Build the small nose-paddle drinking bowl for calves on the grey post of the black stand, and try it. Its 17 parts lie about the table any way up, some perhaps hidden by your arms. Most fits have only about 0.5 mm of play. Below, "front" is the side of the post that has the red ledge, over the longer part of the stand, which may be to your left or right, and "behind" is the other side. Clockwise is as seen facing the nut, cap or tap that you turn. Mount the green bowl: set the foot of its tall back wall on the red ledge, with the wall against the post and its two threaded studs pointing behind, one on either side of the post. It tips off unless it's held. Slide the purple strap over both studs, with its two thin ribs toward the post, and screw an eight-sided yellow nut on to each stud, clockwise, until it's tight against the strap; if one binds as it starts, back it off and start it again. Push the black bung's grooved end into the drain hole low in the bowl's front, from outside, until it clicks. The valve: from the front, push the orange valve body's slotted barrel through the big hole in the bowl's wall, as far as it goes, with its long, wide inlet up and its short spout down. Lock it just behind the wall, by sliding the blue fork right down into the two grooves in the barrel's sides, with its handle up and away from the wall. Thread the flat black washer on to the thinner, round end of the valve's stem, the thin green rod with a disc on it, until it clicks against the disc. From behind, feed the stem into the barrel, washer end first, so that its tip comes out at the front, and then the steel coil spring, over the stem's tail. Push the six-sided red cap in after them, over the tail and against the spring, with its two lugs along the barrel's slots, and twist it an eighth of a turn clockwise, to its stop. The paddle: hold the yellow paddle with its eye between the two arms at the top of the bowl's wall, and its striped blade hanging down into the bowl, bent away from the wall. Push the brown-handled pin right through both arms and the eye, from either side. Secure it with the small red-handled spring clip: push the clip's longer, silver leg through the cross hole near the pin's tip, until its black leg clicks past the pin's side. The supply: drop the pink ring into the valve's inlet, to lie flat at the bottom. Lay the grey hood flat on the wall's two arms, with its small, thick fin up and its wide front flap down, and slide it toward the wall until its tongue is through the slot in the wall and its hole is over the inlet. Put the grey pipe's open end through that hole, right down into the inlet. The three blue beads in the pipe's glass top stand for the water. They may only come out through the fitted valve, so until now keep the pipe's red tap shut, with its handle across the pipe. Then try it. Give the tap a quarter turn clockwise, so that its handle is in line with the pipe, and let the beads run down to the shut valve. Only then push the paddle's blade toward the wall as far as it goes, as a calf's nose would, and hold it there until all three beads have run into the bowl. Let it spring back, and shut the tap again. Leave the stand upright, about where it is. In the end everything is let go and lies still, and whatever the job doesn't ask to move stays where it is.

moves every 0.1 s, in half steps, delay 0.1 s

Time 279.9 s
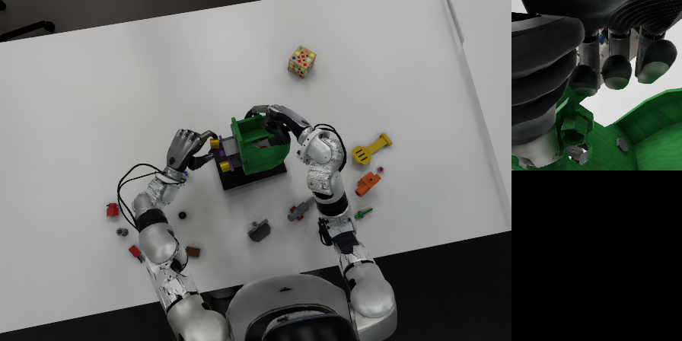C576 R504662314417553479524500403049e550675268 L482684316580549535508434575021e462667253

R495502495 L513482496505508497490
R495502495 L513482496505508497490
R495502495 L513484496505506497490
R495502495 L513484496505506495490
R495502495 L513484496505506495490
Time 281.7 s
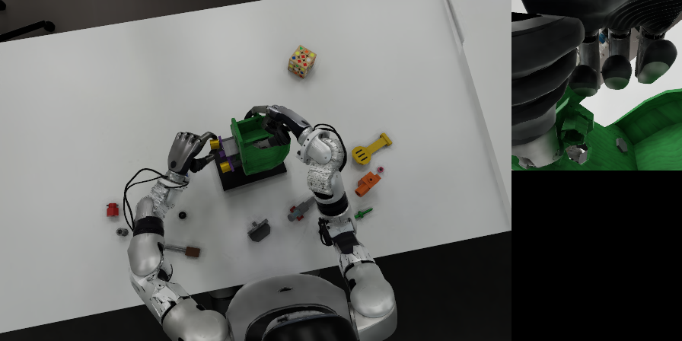C576 R504662314418553479525500403049e550675268 L482684316578547541502432574021e454667247

R494502497 L511492498504494489490
R494502497 L508494499504492489490
R494502497 L508494499504492491490
R494500497 L506496499504492491490
R494500497 L506496499502494490490
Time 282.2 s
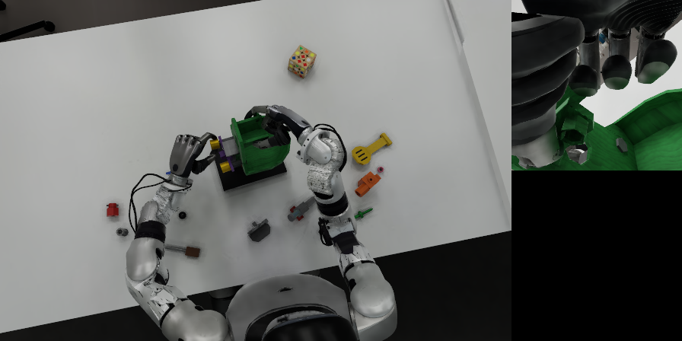C576 R504662314418553479525500403049e550675268 L483684316576544547495431572021e453667245

R494502497 L506496499502494490490
R494500497 L504498499501494492490
R494500497 L504498499501494492490
R494502497 L504498499501494492490
R494500497 L504498499501494492490
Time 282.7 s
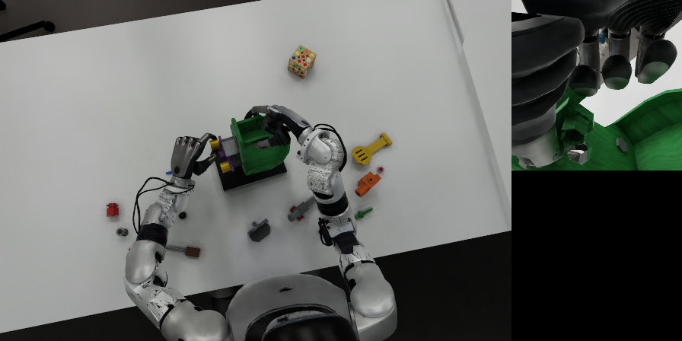C576 R504662314418553479525500403049e550675268 L483684316575542552490431571021e452668243

R494500497 L504500499501496494490
R494502497 L502500498501496494490
R494500497 L502500498501496494490
R494500497 L502500498501496494490
R494502497 L502500498501496494490
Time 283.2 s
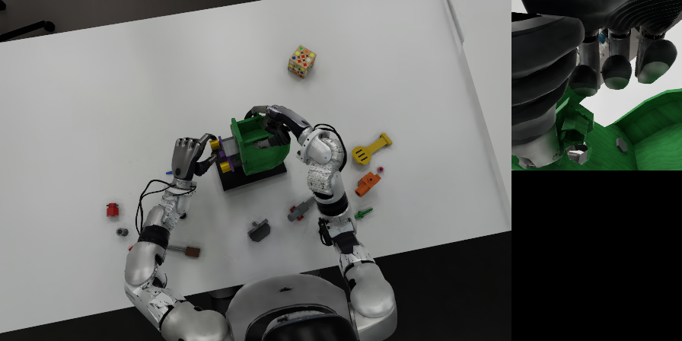C576 R504662314418553479525500403049e550675268 L482684316573541555486430570021e452668243

R494500497 L502500498501496494490
R494500497 L502500498501496494490
R494500497
R494500497 L502502498
R494500497 L500502498501496496490
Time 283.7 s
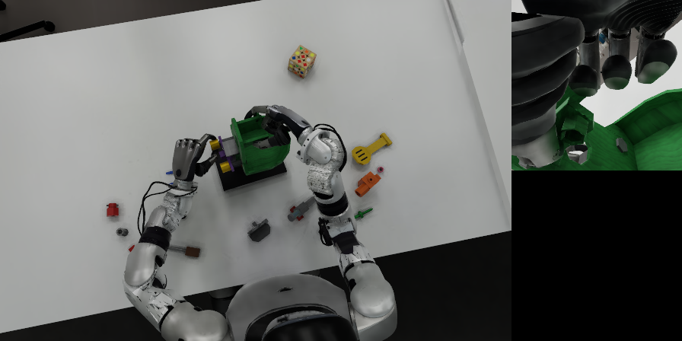C576 R504662314418553479525500403049e550675268 L482684316572540556484430570021e452668242

R494502497 L500502498501496496490
R494500497 L500502498499494494490
R494500497 L500502500499496494490
R494500497
R494500497
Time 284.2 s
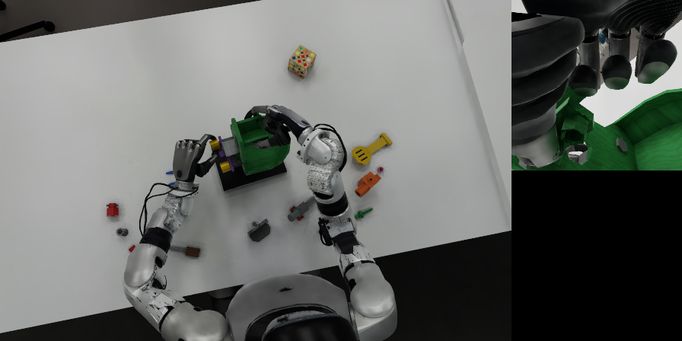C576 R504662314418553479525500403049e550675268 L482685316572539558481430569021e451669242

R494502497
R494500497
R494500497
R494502497
R494500497
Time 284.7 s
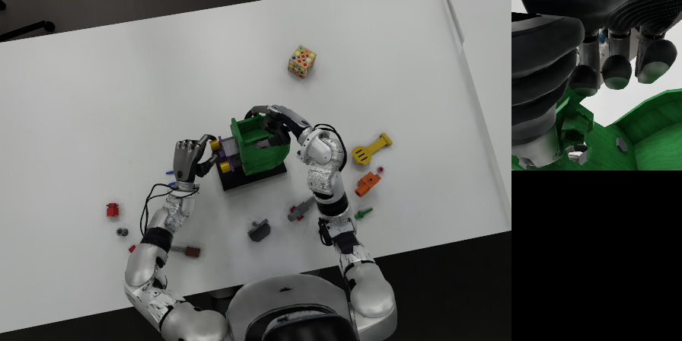C576 R504662314418553479525500403049e550675268 L482685316572537559479431569021e452669242

R494500497
R494502497
R494500497
R494500497
R494502497
R494500497
R494500497 L500502500500500502514
R494502497 L500502500500500502509
R494502497
R496500497 L496506501
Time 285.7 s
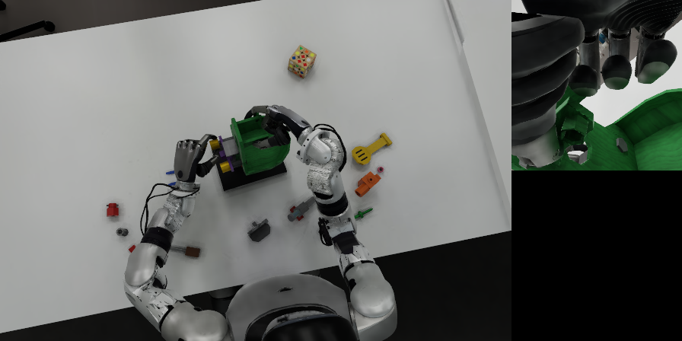C576 R504662314418553479525500403049e550675268 L483684316573536558480430569024e452669242

R496502497 L496506501
R496502497 L496506501
R496502497 L492506501494496501500
R496502497 L488506500490496500500
R496502497 L486506499487498502500
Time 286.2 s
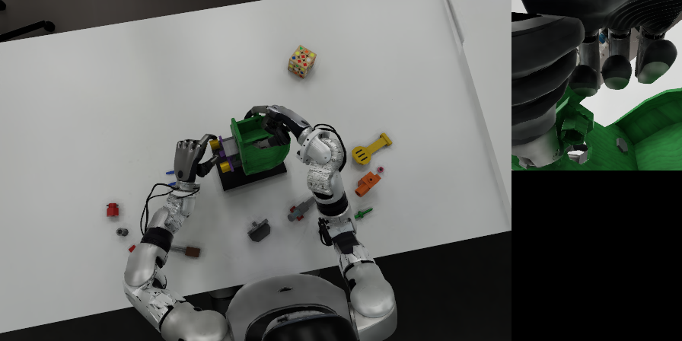C576 R504662314418553479525501403049e550675268 L483684316573537558480431569024e451668242

R496502497 L484506499486498501500
R496502497 L484506501490496500500
R496502497 L484506501494494501500
R496502497 L483508503496494501500
R496502497 L483508503498494502500
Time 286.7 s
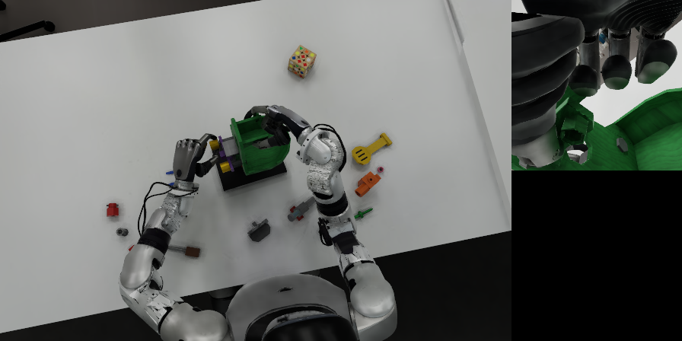C576 R504662314418553479525501403049e550675268 L483683315574539555481435573024e450667241

R496502497 L483508503498494502500
R496502497 L483508503497494504500
R496502497 L483508503497494504500
R496502497 L486510501497494504500
R496502497 L487508502498494502500
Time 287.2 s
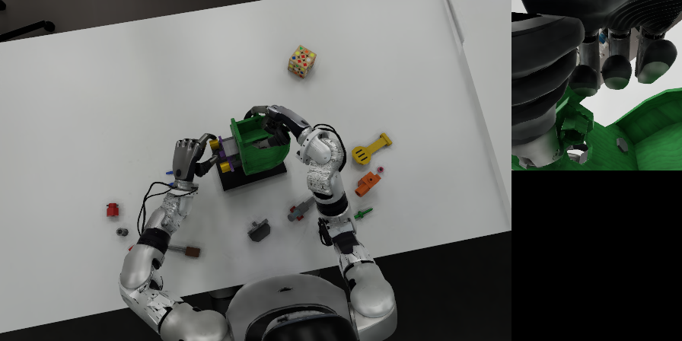C576 R504662314418553479525501403049e550675268 L483684315574540555481435573024e450667241

R496502497 L490506500
R496502497 L494502499
R496502497
R496502497
R496502497
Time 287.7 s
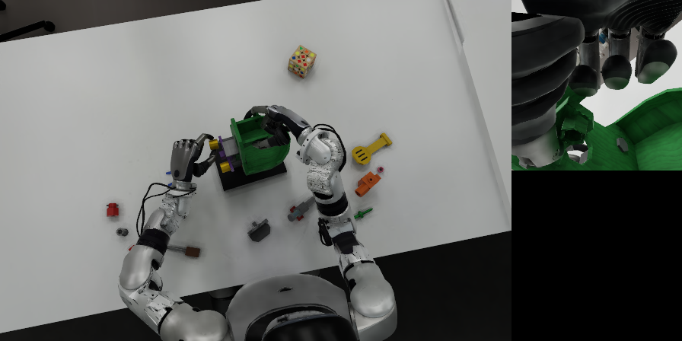C576 R504662314418553479525501403049e550675268 L481684316572541556479435573024e450667241

hold
R496502497
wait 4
L498502500491500494500
L496502499484500489500
L498500500485500491484
L502500500493502495484
L502500500498502500491
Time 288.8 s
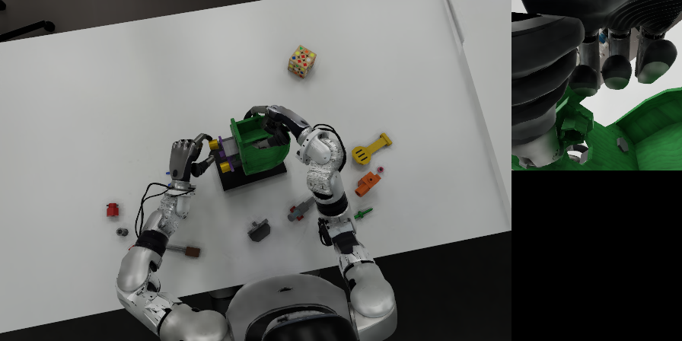C576 R504662314418553479525501403049e550675268 L481684315574541554476441577021e449666240

L502500500498502500491
L502500500500500500491
L504500501485500495490
L504500501471500491490
L504500501462500487490
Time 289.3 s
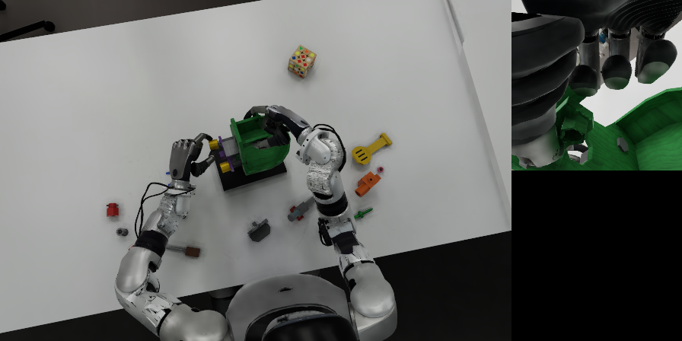C576 R504662314418553479525501403049e550675268 L481684316574542552475446580021e449665240

L504500501460500487490
L504500501458500486490
L504500501458500486490
L504500501458500486490
L502500500460500487490
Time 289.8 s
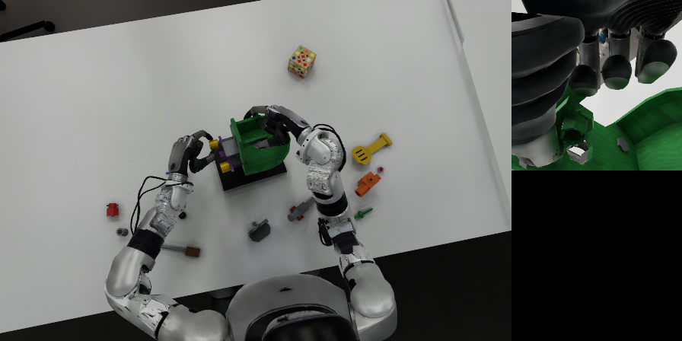C576 R504662314418553479525501403049e550675268 L481685316579549538471475592021e446660240

L502500500460500487490
L502500500460500487490
L502500500458500486490
L502500500458500484490
L502500500458500484490
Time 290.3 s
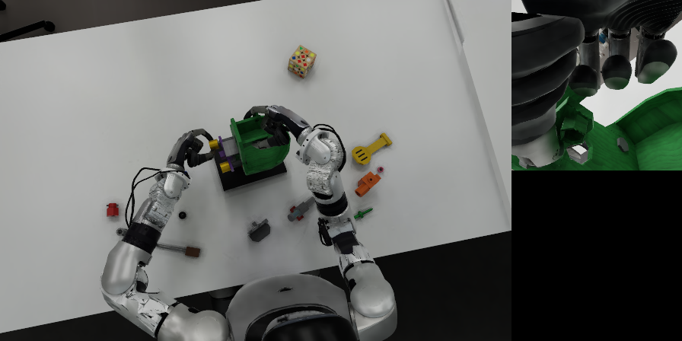C576 R504662314418553479525501403049e550675268 L481685316584550522470507595021e447655242

L502500500460498485490
L502500498460500487490
L502500498458500486490
L502500500458500486490
L502500500458500486490
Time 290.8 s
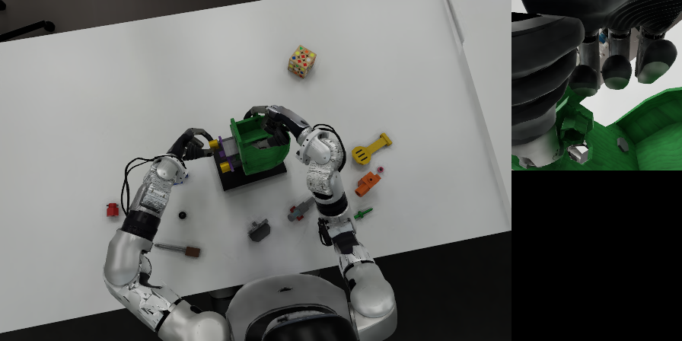C576 R504662314418553479525501403049e550675268 L481685316588546508471539588021e449651247

L502498500462500487490
L500498500464498487490
L500498500467498490490
L500498500471500491490
L500500500473500491490
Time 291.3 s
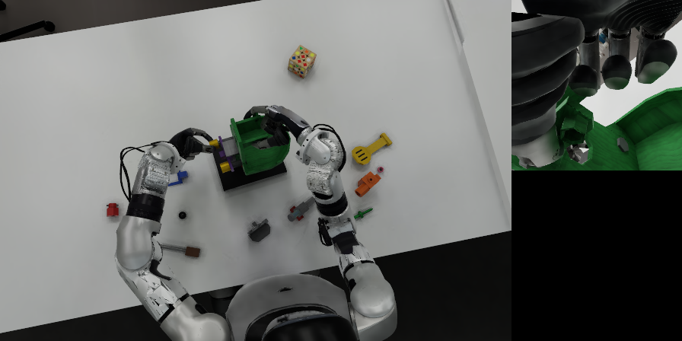C576 R504662314418553479525501403049e550675268 L481685316593538498475564573021e455649254

L500498500475502493490
L502498500484502497490
L504498501494502501490
L508498501
L508498501
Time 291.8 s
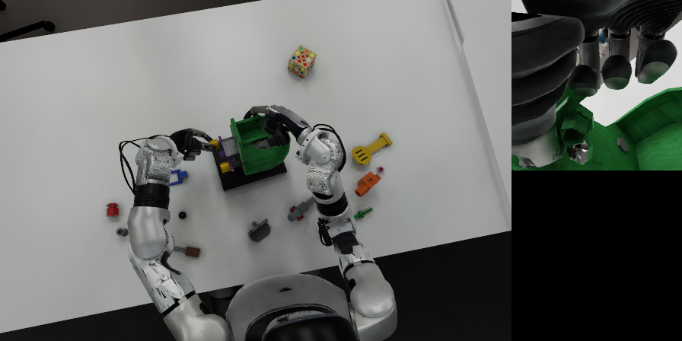C576 R504662314418553479525501403049e550675268 L481685316594532494479574564021e460648258

L510498502
L512500502
L512498502
L512498502
L512498502
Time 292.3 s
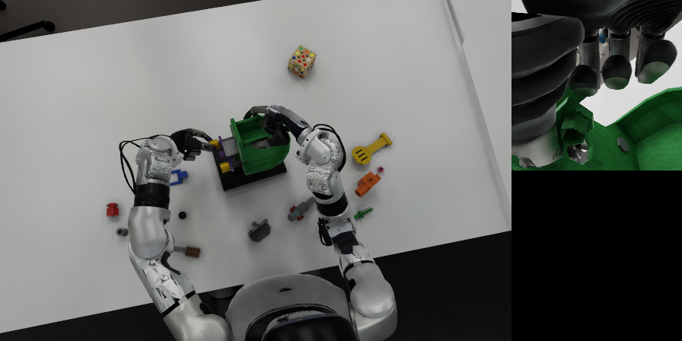C576 R504662314418553479525501403049e550675268 L481685316594533494478574563021e460648258

L512498502
L512498502
L508498501
L508498501
L504498501
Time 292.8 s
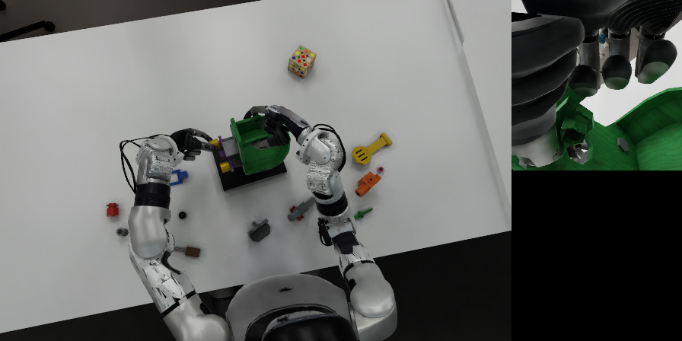C576 R504662314418553479525501403049e550675268 L481685316594533494478574563021e461647258

hold
L504498501
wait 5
L504500501
L504500501
L504500501
L506500501500500498490
L506500501508500499490
L506498501516500503490
L512500500522502502490
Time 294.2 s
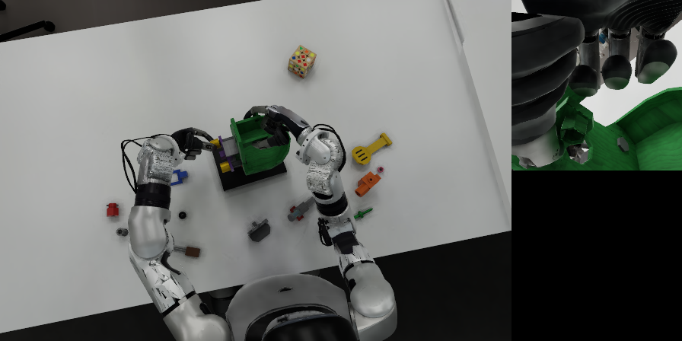C576 R504662314418553479525501403049e550675268 L481685316593535494477572565021e460647258

L510500500524502504490
L510500500528502505490
L510500500530502505490
L510500500533502506490
L508500499537502509490
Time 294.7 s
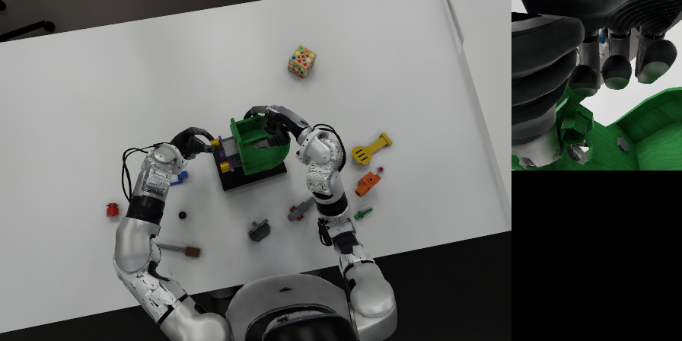C576 R504662314418553479525501403049e550675268 L482685316591542501473556578021e453649252

L508500501539502509490
L508500501541502511490
L506500501541502511490
L506500501542500514490
L504500501542500514490
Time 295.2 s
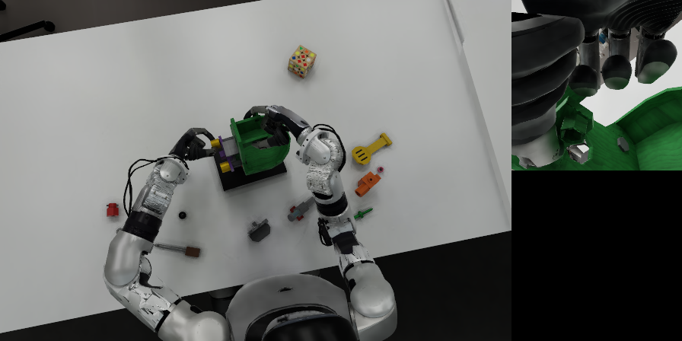C576 R504662314418553479525501403049e550675268 L482685316587547514470529591021e449653246

L504500501542500514490
L504500501543502512490
L502502500542502514490
L502502500542502514490
R498502498 L502502500542500514490
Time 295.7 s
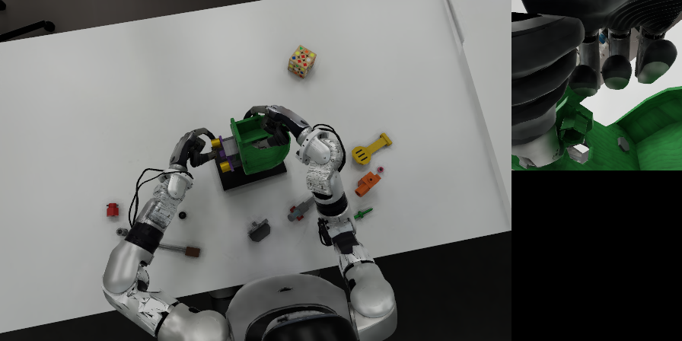C576 R504662314418553479525501403049e550675268 L482685316582550528469497595021e447657242

R498502498 L502502500540500513490
R496502497 L500502500540500513490
R497502495 L500502500542500516490
R499502496 L500502500542500516490
R499502496 L500502500542500516490
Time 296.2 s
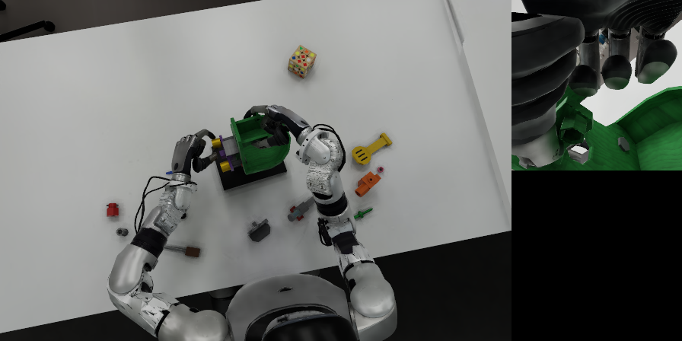C576 R504662314417553479525501403049e550675268 L482684317577546543471465589021e448662241

R497502495 L500502500540500515490e514534499
R497502495 L498502500540500515490e516534499
R497502495 L498500502540500517490
R497502495 L498502502540500517490
R497502495 L498502500540500515490
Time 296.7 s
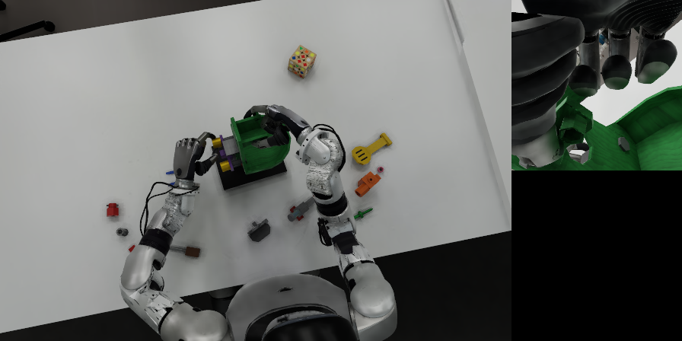C576 R504662314417552480524501403049e550675268 L483684317573539556476437574021e451668241

R497502495 L498502500526500511490
R497502495 L498502500511500506490
R497502493
R497502493
R497502493
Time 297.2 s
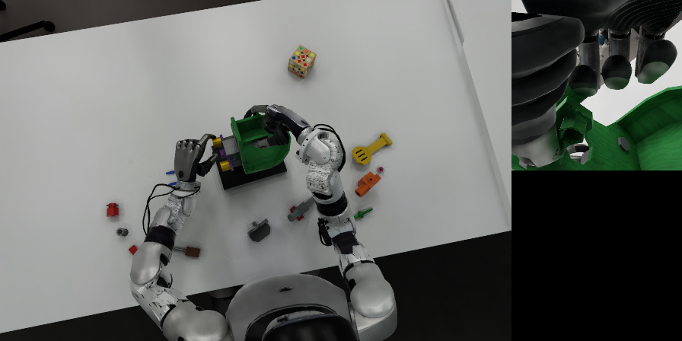C576 R504662314417552480524501403049e550675268 L483684317571533562479427565021e454671243

R497502495
R497502495 L504502499
R497502493
R497502493 L504502499
R497502495 L504502499
R497502495 L504502499
R497502493 L504502499
R497502493 L504502499
R495502493 L502502500500504502514
R497502495 L499502504
R497502495 L497502504500504502508
R497502495 L494504499
R497502495 L494504499
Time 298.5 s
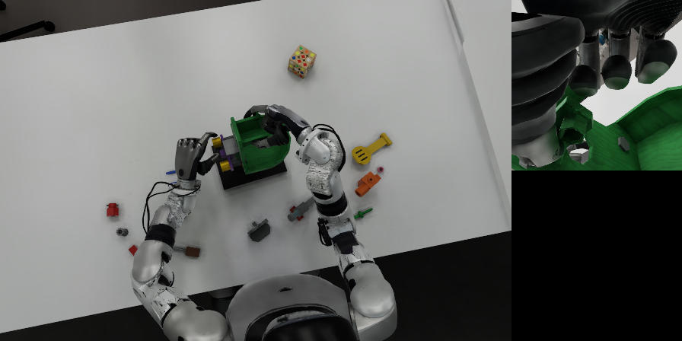C576 R504662314417553480524501403049e550675268 L483684317573533560480427565026e454671244

R497502493 L494504499
R497502493 L494504499
R497502495 L489504496484500497509
R497502495 L485506495469500492509
R497502495 L487504496458498486507
R497502495 L489506496456496486500
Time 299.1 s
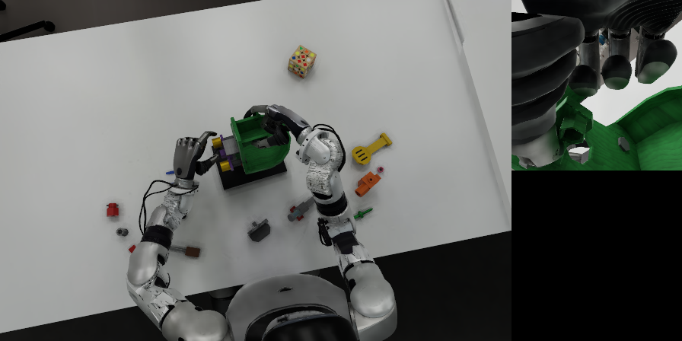C576 R504662314417553480524501403049e550675268 L483684317575538555480434572032e452669243

R497502495 L491506496454496486500
R497502495 L490506498454496486500
R497502493 L492504499456496486500
R497502493 L492502499456496486500
R497502495 L492500499456496486500
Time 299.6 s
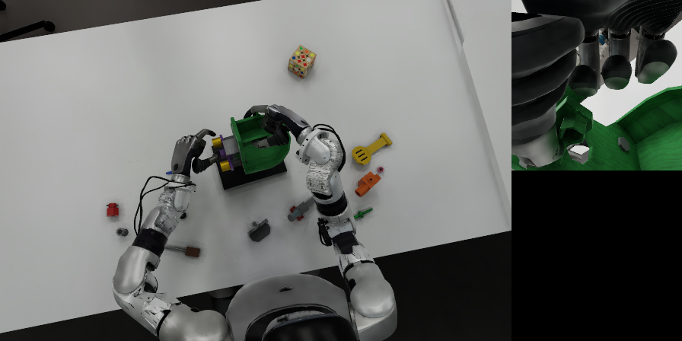C576 R504662314417553480524501403049e550675268 L482685316579546541475463590034e448664240

R497502495 L494500499456498486500
R497502495 L494500499456498486500
R497502495 L492500499456496484500
R497502493 L492498499456496484500
R497502493 L494498499456498484500
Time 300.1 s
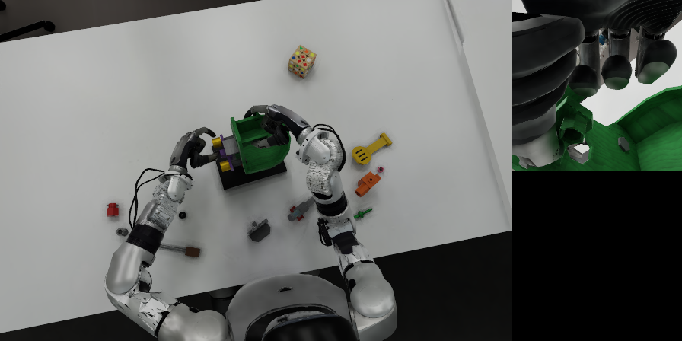C576 R504662314417553480524501403049e550675268 L482685316583550526472497596034e447658242

R497502495 L494498501458498486500
R497502495 L494498501458496486500
R497502495 L494500499456496484500
R497502495 L492500499454496484500
R497502493 L492502499454496484500
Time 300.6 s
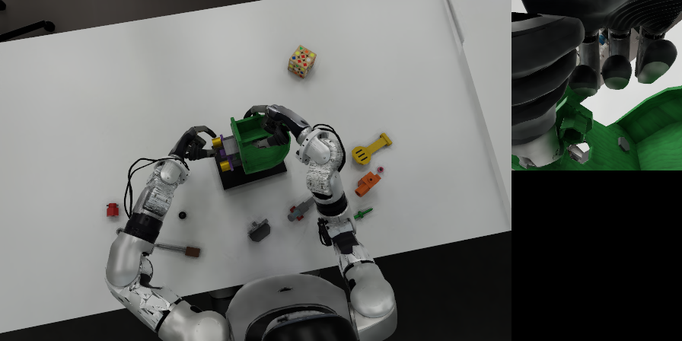C576 R504662314417553480524501403049e550675268 L482684317588547511473529592034e449654247

R497502493 L494504499454496486500
R497502495 L494506499456496486500
R497502495 L494506499456496486500
R497502495 L496504499460496487494
R497502495 L496504499461496489494
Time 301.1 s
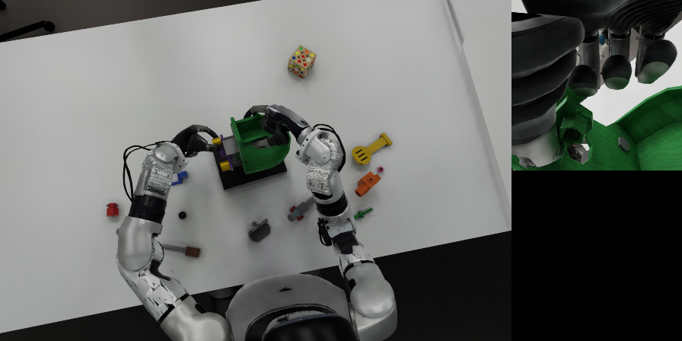C576 R504662314417553480524501403049e550675268 L483684318592539497478558578034e455650254

R497502495 L492506497475496493494
R497502493 L487508496486494498500
R497502493 L489508494494496499500
R497502495 L489508496496496501500
R497502495 L488508498496496501500
